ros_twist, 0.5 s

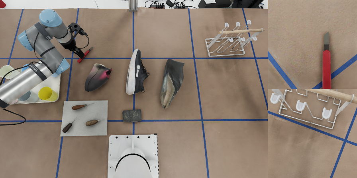R 503 -711 228, 1 3 -100, 33 -94 -2, 88. L 612 343 45, 1 0 -100, -62 -79 0, 88. Camera 150 0 859, 27 -1 -96, -1 -100 1

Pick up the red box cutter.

right_twist: {linear: {x: 0.000, y: 0.000, z: 0.000}, angular: {x: 0.00, y: 0.00, z: 0.00}}
right_gripper: {position: 0.088}
left_twist: {linear: {x: 0.000, y: 0.003, z: 0.001}, angular: {x: 0.01, y: 0.01, z: 0.00}}
left_gripper: {position: 0.088}
